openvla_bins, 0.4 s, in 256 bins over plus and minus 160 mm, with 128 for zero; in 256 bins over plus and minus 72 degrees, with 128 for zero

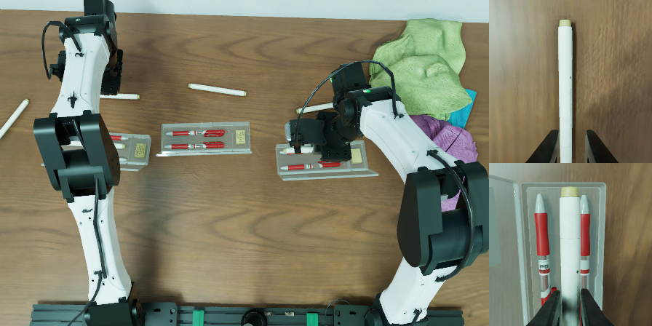R 159 -33 926, -28 27 92, -6 -96 26, 12. L -319 -183 966, -26 19 95, 5 -98 21, 18. Camera 930, 2 -32 -95

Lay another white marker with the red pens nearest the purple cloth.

130 128 130 128 130 129 0 128 128 128 128 128 128 47
